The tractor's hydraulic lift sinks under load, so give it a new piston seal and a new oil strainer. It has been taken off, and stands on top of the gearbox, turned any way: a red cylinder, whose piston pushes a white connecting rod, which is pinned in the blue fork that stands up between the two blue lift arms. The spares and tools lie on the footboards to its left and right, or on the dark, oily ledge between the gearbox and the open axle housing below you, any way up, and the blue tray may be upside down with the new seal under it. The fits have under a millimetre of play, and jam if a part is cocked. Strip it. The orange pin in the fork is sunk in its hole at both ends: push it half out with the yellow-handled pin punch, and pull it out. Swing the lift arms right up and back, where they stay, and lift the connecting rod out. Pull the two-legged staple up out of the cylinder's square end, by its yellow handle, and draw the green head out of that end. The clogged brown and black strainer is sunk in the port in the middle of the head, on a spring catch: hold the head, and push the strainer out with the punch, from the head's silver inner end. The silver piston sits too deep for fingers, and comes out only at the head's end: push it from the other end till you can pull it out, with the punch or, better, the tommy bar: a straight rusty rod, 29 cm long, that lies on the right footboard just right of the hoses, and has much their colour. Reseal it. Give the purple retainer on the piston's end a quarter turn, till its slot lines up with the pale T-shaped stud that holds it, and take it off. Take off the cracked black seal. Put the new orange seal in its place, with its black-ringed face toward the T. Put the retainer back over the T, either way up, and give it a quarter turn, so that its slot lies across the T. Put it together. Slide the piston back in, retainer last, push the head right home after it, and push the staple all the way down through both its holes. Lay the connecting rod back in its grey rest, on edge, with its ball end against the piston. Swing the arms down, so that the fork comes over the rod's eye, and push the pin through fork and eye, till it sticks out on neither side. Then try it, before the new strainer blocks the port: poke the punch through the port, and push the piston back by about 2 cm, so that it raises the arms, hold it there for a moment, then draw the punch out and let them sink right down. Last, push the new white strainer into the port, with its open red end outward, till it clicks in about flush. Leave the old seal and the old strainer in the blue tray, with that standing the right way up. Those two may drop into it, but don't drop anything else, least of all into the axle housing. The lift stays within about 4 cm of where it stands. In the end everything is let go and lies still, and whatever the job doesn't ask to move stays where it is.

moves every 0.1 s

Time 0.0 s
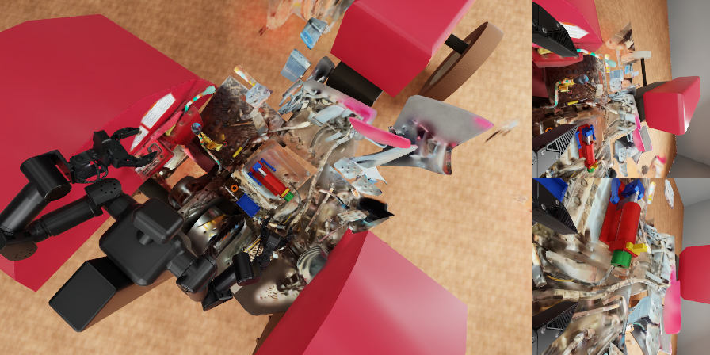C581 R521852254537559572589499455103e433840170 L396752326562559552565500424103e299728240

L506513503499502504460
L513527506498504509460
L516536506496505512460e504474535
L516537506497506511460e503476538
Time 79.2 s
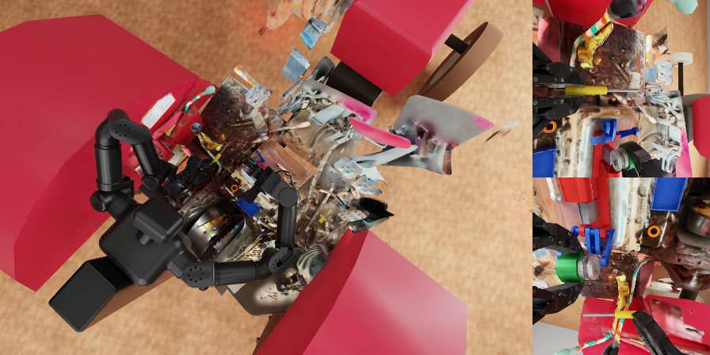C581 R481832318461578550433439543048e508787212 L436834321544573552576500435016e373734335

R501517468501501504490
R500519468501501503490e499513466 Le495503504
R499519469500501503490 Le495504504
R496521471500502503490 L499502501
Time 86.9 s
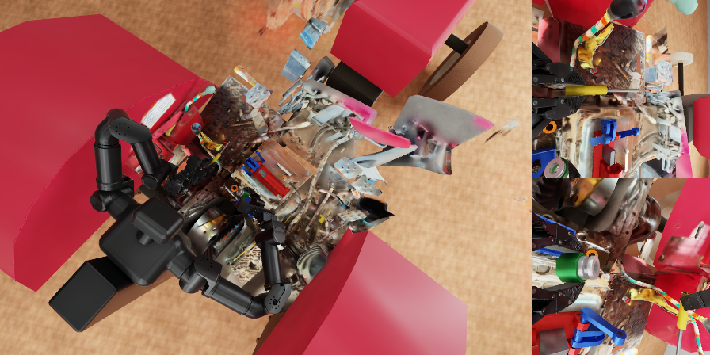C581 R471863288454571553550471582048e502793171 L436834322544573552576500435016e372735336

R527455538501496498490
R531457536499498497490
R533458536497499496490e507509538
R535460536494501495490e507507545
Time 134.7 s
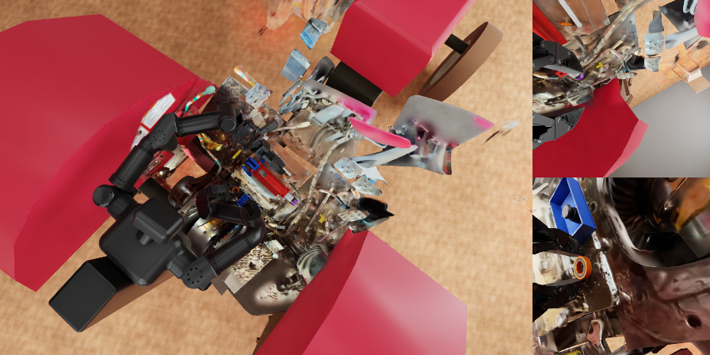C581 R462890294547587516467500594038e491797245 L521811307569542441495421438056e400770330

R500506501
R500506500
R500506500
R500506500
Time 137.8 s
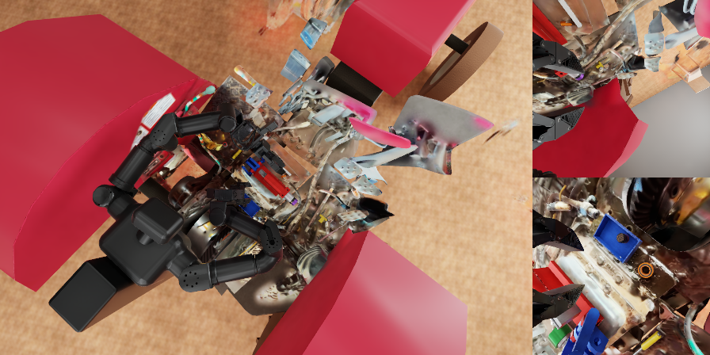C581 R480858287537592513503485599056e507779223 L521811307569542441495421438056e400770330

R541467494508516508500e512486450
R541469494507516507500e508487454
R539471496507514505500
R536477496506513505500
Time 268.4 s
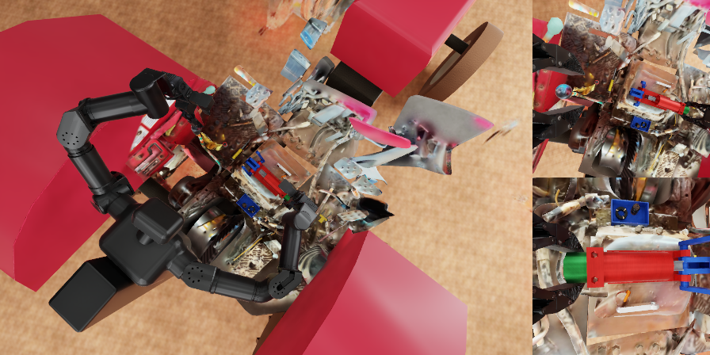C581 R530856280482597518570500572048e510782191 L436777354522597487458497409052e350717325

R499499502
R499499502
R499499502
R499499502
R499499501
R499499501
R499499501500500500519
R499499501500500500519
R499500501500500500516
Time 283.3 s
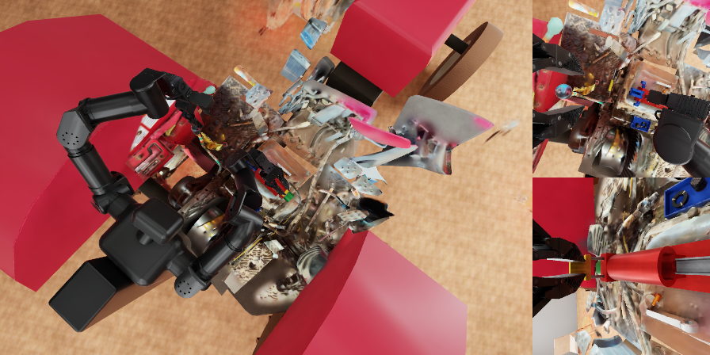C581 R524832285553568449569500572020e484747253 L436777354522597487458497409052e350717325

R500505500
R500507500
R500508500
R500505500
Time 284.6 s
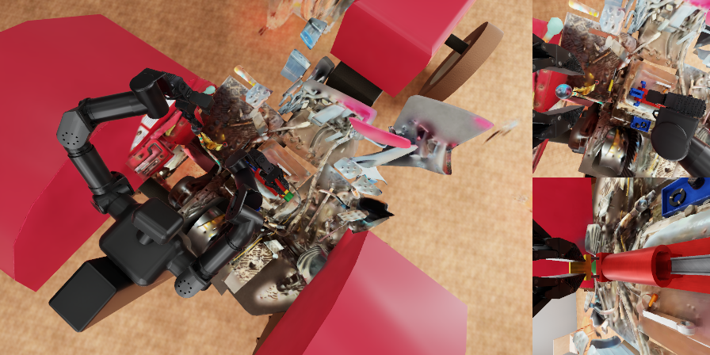C581 R524835286553568449569499572020e484748253 L436777354522597487458497409052e350717325

R500500500
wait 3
R500503500
R500505500
R500506500
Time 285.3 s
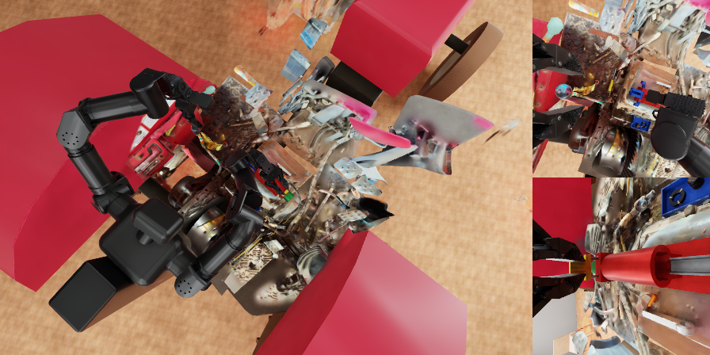C581 R524835286553568449569500572020e484749253 L436777354522597487458497409052e350717325

R500508500
R500500500
R500500500
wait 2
R500503500
R500505500
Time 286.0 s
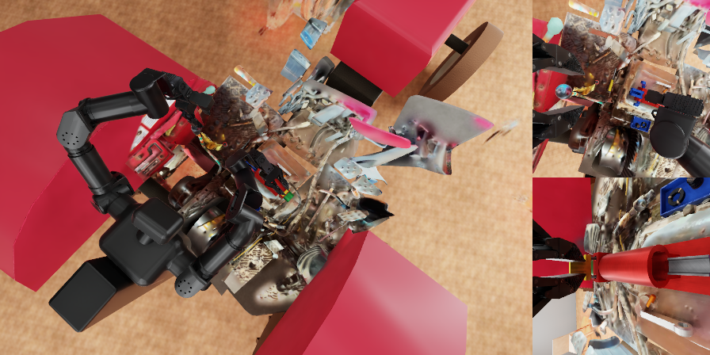C581 R524837286553568449569500572020e484750254 L436777354522597487458497409052e350717325

R500506500
R500506500
R500500500
R500500500
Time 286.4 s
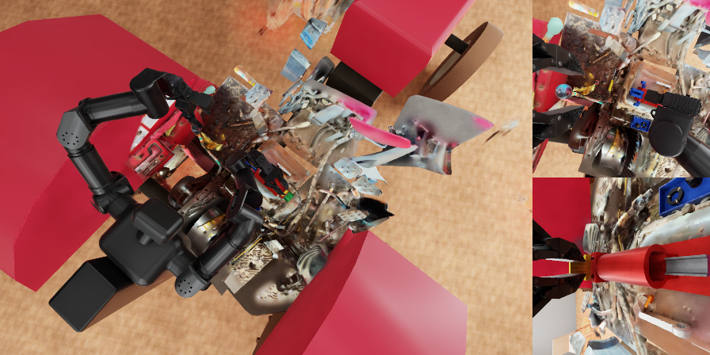C581 R524838286553568449569500572020e484751254 L436777354522597487458497409052e350717325

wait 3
R500502500
R500505500
R500505500
R500506500
R500506500
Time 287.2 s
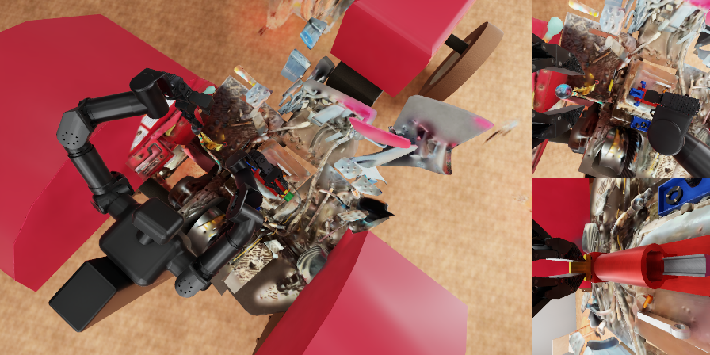C581 R524839286553568449569500572020e484751254 L436777354522597487458497409052e350717325

R500505500
R500500500
hold
hold
hold
R500502500
R500504500
R500504500
R500504500
R500500500
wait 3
R500502500
R500504500
R500504500
R500504500
R500504500
R500504500
R500504500
R500504500
R500504500
R500504500
R500504500500500500519
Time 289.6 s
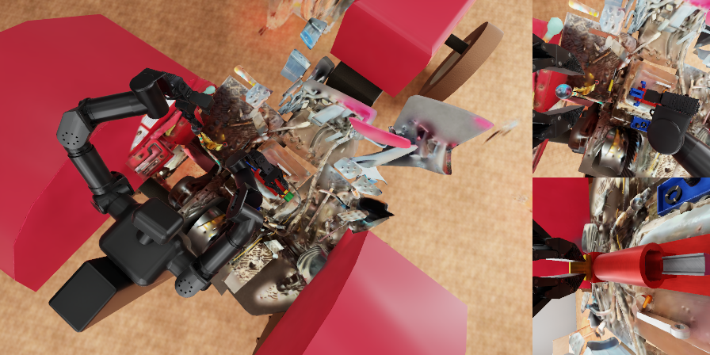C581 R524839286553568449569499572021e484752254 L436777354522597487458497409052e350717325

R500504500500500500519
R500503500500500500515
R500500501500500500506
hold
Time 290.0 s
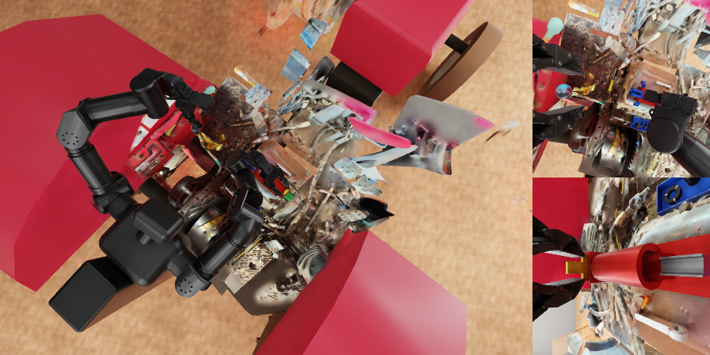C581 R524840286553568449569500572037e485753255 L436777354522597487458497409052e350717325

hold
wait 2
R494492506
R488485511
R486480516
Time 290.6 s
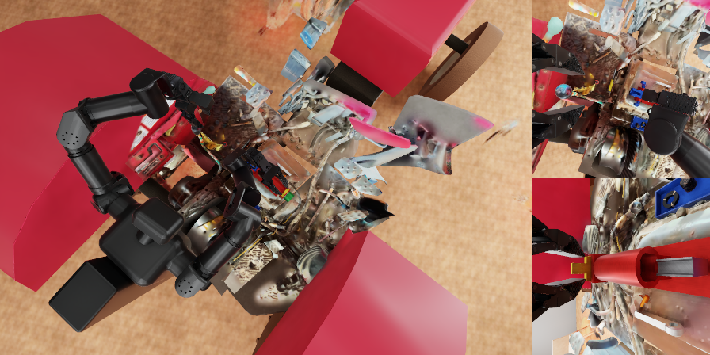C581 R521837288553568449570500572037e483751256 L436777354522597487458497409052e350717325

R485479516
R494489518507500505493
R503500520513499510493
R507506521515500514494
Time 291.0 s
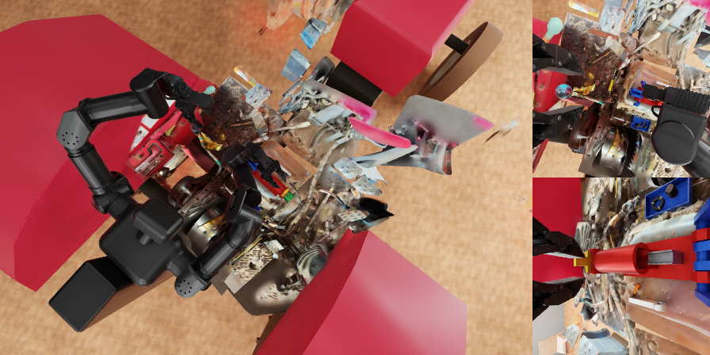C581 R520834295549575455569498573033e483748254 L436777354522597487458497409052e350717325

R504510523514501515500
R504514528514501515500
R503517531513501515500
R501512520508501509500
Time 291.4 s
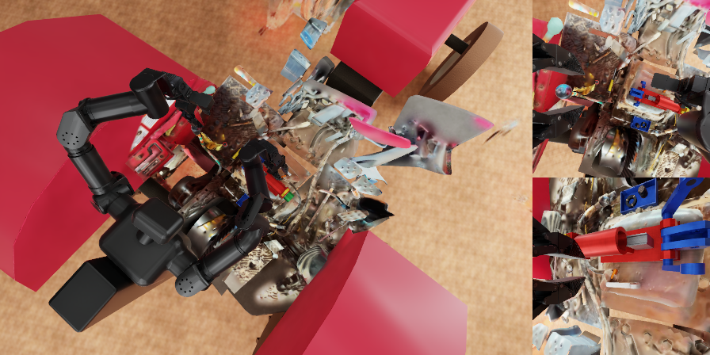C581 R521839306530591472569499572031e491754249 L436777354522597487458497409052e350717325

R500514519507500507500
R497518525508498508500
R498519524508499508500
R498515517506500506500
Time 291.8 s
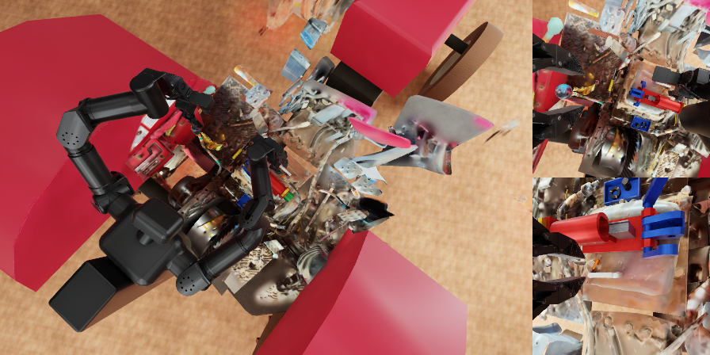C581 R521845315522596482568498574031e492761249 L436777354522597487458497409052e350717325

R498513513504500506500e503518500
R497512511504499506500e503518499
R496513509504500506500
R498510508503500504500
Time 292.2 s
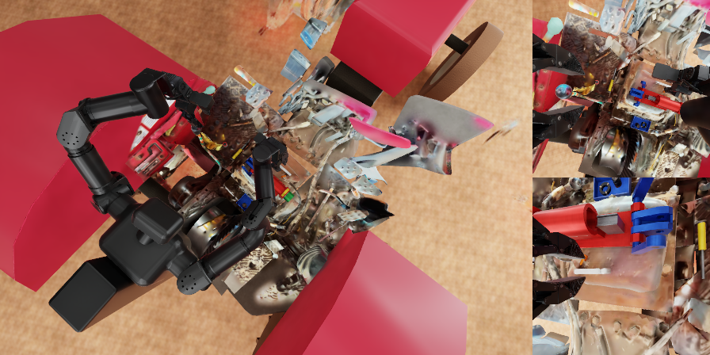C581 R520850319515598487567500574031e493766249 L436777354522597487458497409052e350717325

R498507506503500503500
R497506506502500502500
R499504505502500502500
R498504505502499503500
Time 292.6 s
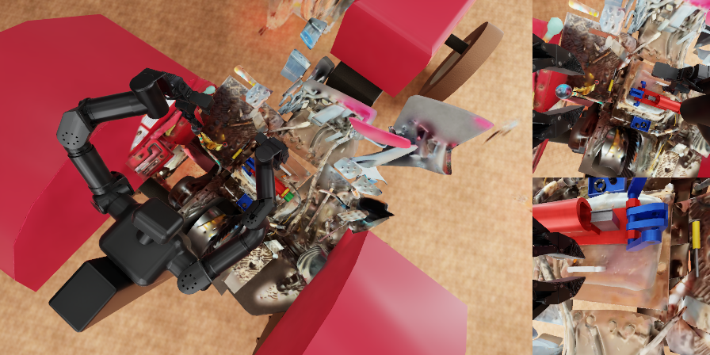C581 R520852321513599489567500574031e493768250 L436777354522597487458497409052e350717325

R498504505502499503500
R500505503
R500504502
R499501502
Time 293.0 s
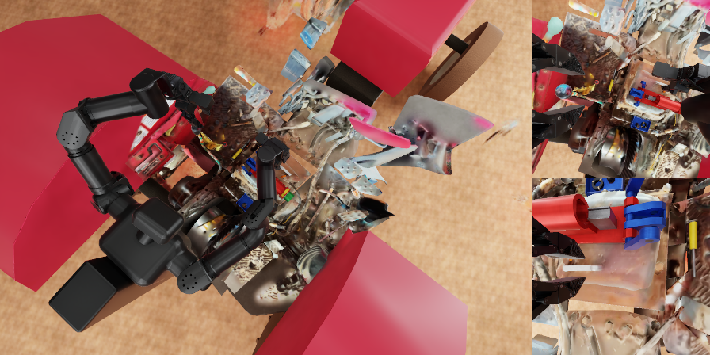C581 R519854322510599491566500575031e493770250 L436777354522597487458497409052e350717325

R499500502e501505499
R499499502e502505498
hold
hold
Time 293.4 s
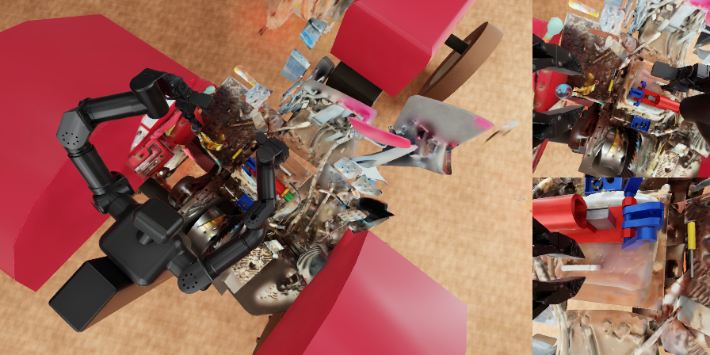C581 R519854323510599491566500575031e493771250 L436777354522597487458497409052e350717325

hold
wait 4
R501509499501500501500
R502517499
R502520497
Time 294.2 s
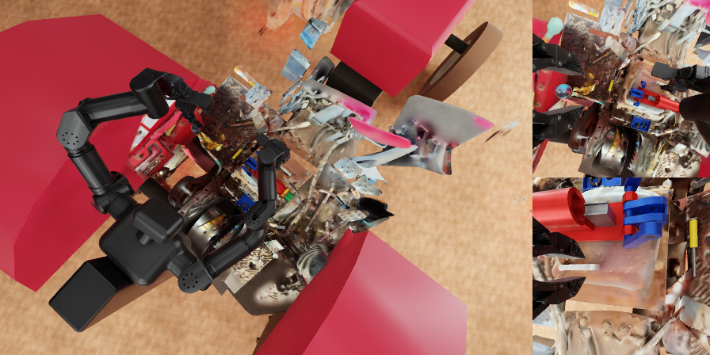C581 R520858322510599492566500575031e493773249 L436777354522597487458497409052e350717325

R501517499
R500513500
R499508501
R499506501
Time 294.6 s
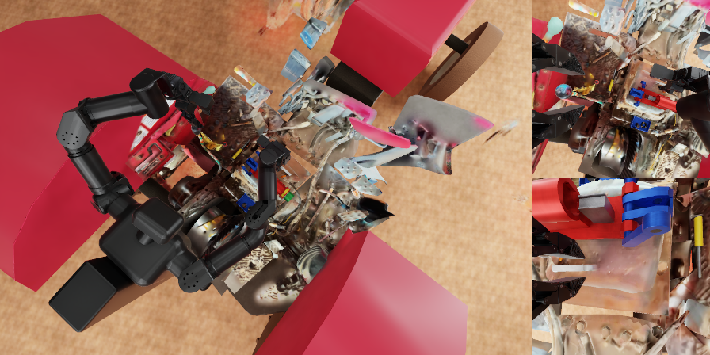C581 R520862322509599492566500575031e493776249 L436777354522597487458497409052e350717325

R500506501
R500507501
R500506501
R500506501
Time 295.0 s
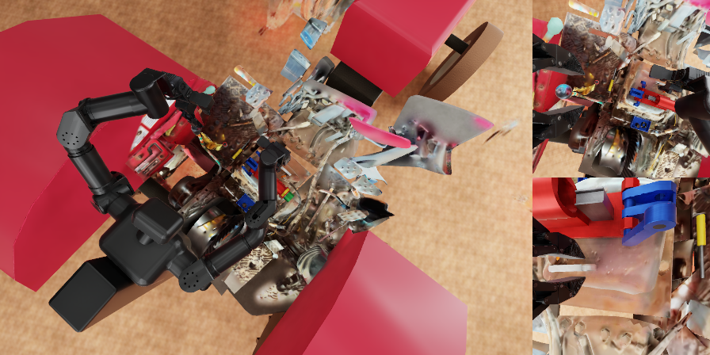C581 R521865321509599492566500575031e493777249 L436777354522597487458497409052e350717325

R500506501e499509499
R499505501e499509499
R497504500500501501470
R500501500500501500470
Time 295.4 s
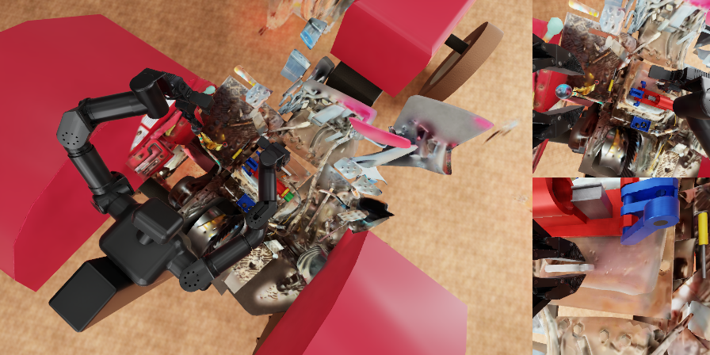C581 R521866322509599492567500575016e493779249 L436777354522597487458497409052e350717325

R500500501500500500480
R499500501500499500489
R499500501500499500489
R499500501500500500489
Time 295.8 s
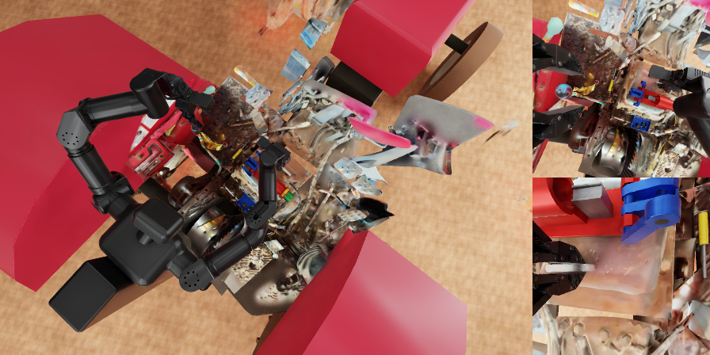C581 R521866322509599492567500575012e493779249 L436777354522597487458497409052e350717325

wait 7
R500486500
R500472500
R490461501
R478458501
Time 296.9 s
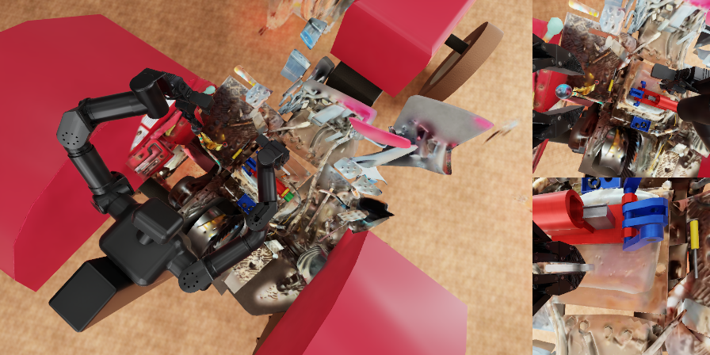C581 R517856321509599491567501574012e494774248 L436777354522597487458497409052e350717325

R466461502500500498490
R463465502
R462474501500500499490e497488503
R467481501
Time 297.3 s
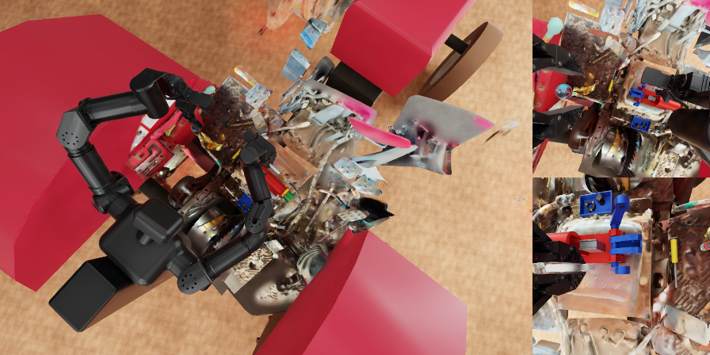C581 R503844321511599490569500573012e494767248 L436777354522597487458497409052e350717325

R471487502500500499490
R482491501
R485496501
R485500500
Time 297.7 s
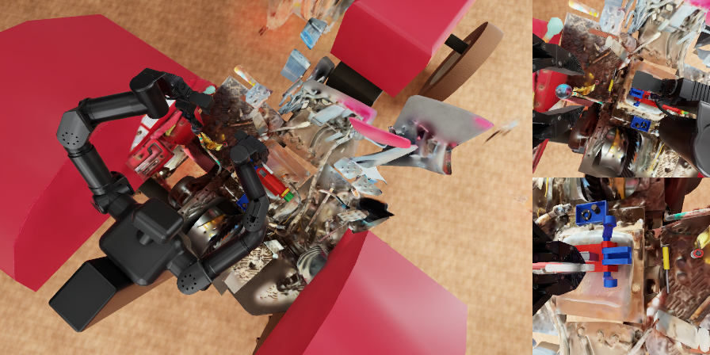C581 R495842321511599489569500572012e492765250 L436777354522597487458497409052e350717325

R484501501
R487501501500500499490
R490501501
R491501501
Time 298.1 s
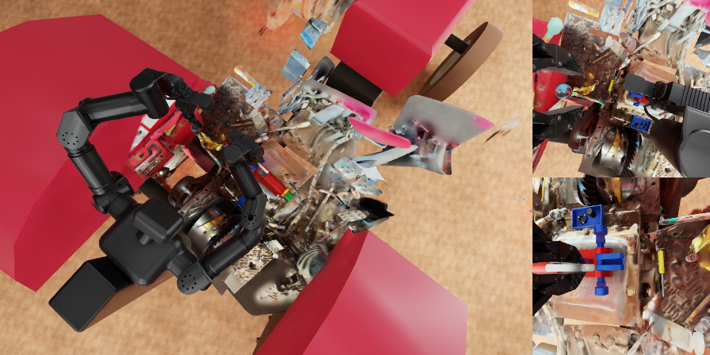C581 R491842321512599489570499572012e491765252 L436777354522597487458497409052e350717325

R493501500
R493501500
R493501500
R494501500
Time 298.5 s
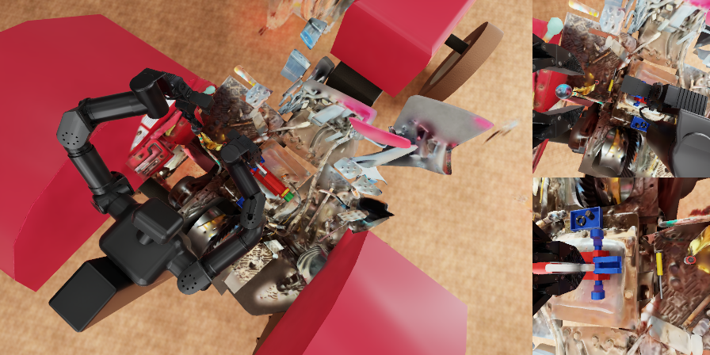C581 R489842321512599489570499572012e490765252 L436777354522597487458497409052e350717325

R495501501e496496503
R497501501e497496503
R501498501
R502499501
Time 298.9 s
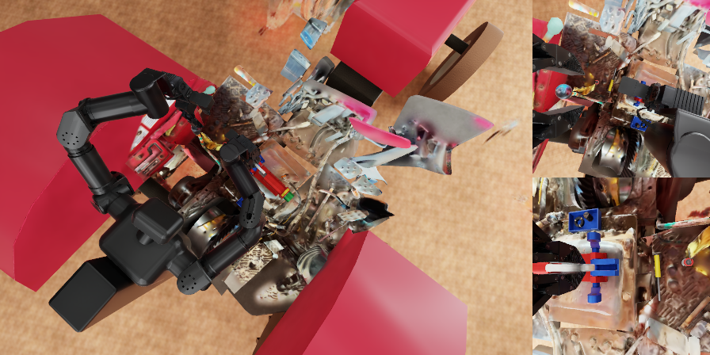C581 R487843321512599489569499572012e490765253 L436777354522597487458497409052e350717325

R502499500
R502499500
R502499500
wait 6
R500509500
R501518499499500499490
R500523497
R499523498
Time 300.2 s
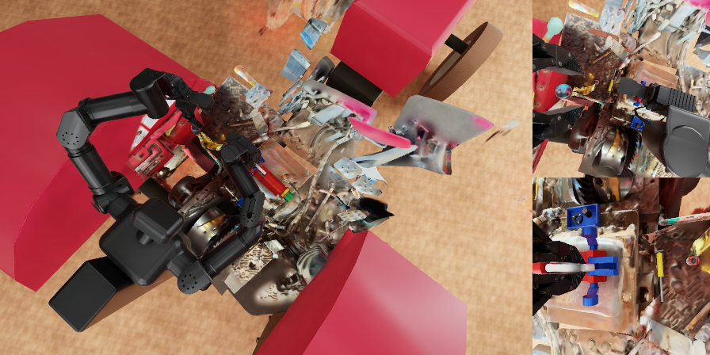C581 R488848321513598489569499572012e490768253 L436777354522597487458497409052e350717325

R499515499
R503507495
R508501492
R510501491
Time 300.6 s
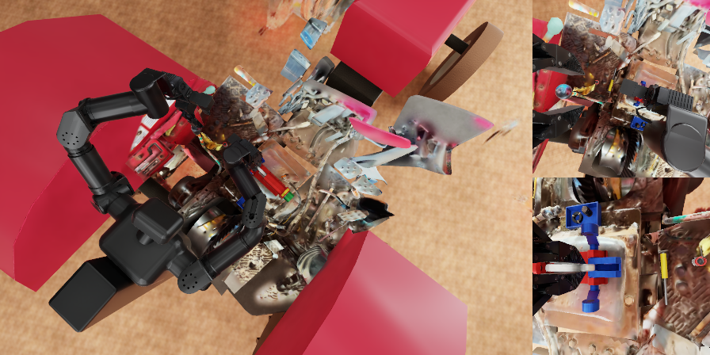C581 R489851319513598489569499572012e491770252 L436777354522597487458497409052e350717325

R506500495
R504500496
R504499496
R506500496
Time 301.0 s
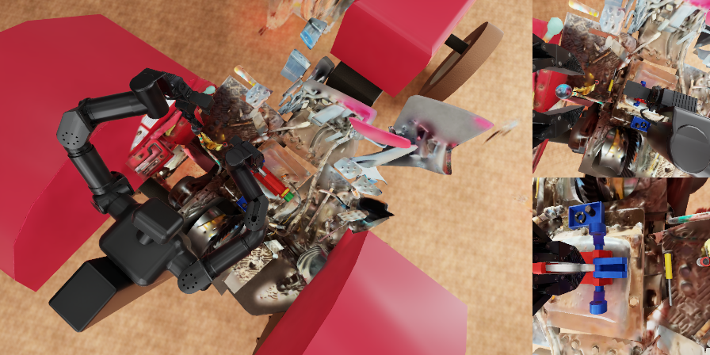C581 R491851316513598488569499572012e493769249 L436777354522597487458497409052e350717325

R505500497
R505500496
R505500496
R505499497
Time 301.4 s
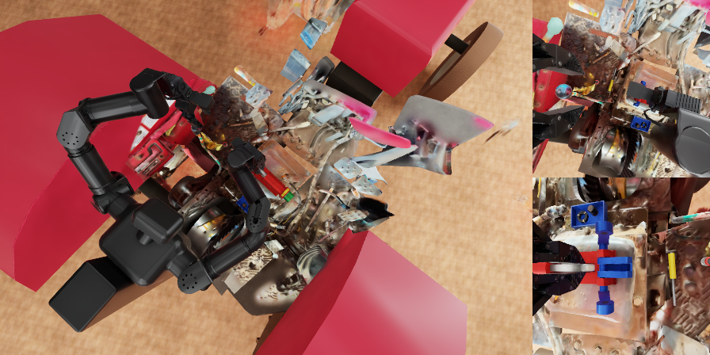C581 R493851315513598488569499572012e494769248 L436777354522597487458497409052e350717325

R502499499
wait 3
R500502500
R500505500
R500507500
